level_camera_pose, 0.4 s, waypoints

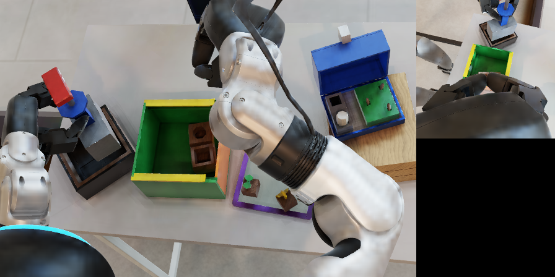R -145 603 381, -64 76 -9, -12 1 99, 0, tips -18 87 123, -17 91 119, -51 43 53. L -355 717 404, 70 58 43, -50 -4 87, 19, tips 19 69 125, 15 90 124, 47 33 51. Camera 854, -20 88 42, 97 23 0
R464651345436576491488501599000t500500500i500500500m500500500 L411679351570558543450496587019t500500500i500500500m500500500

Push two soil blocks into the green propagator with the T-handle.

L426671348577558527470495595000
